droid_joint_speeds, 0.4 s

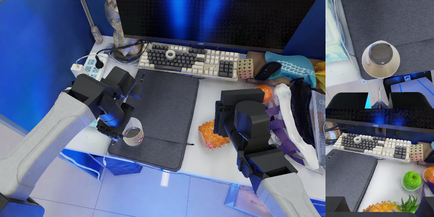R joints 22 99 79 -12 6 4, 466 -132 186, 83 21 -52, 25 -97 0, 39. L joints -20 115 113 -80 -2 -7, 347 178 161, 14 -2 -99, -23 -97 -1, 3. Camera 159 -20 763, 47 12 -88, 20 -98 -2

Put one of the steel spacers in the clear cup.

[0.00, 0.00, 0.00, 0.00, 0.00, 0.00, 0.47, -0.01, 0.00, 0.04, 0.10, -0.01, -0.02, 1.00]
